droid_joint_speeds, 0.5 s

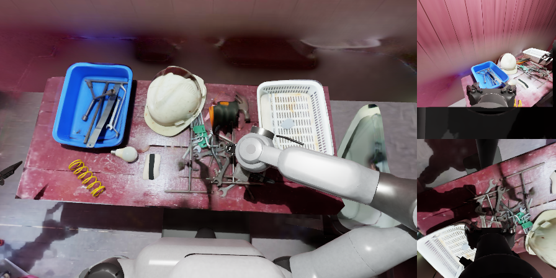R joints 79 50 -101 125 18 -1 -68, 366 -130 82, 19 -5 -98, 32 95 2, 89. L joints 148 -30 -143 -92 -48 34 80, 304 561 270, 71 -41 -57, -51 -86 -2, 89. Camera 173 -12 972, 27 1 -96, 3 -100 0

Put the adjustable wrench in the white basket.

[0.03, 0.17, -0.06, 0.07, -0.02, 0.05, 0.03, 0.00, 0.00, 0.00, 0.00, 0.00, 0.00, 0.00, 0.00, 0.00]
